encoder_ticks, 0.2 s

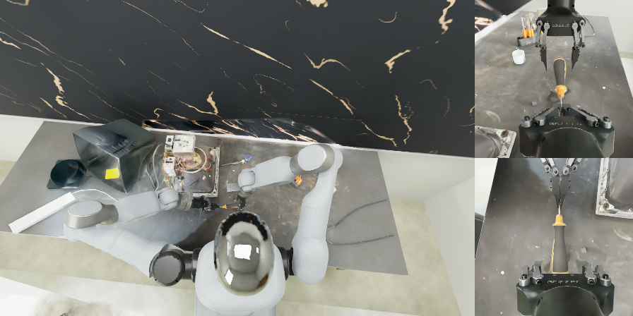R joints 57 82 -112 113 91 -30 -15, 335 -15 138, -2 14 -99, 100 9 -1, 58. L joints 142 21 -64 -115 -55 -5 26, 324 89 135, 6 -79 -62, -100 -8 0, 3. Camera -88 29 1347, 51 -3 -86, -3 -100 2
2692,2978,776,3333,3086,1707,1881,58,3667,2287,1322,737,1422,1992,2343,3

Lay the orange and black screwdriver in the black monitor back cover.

2726,2964,783,3344,3087,1701,1854,60,3657,2263,1329,743,1436,1986,2367,0
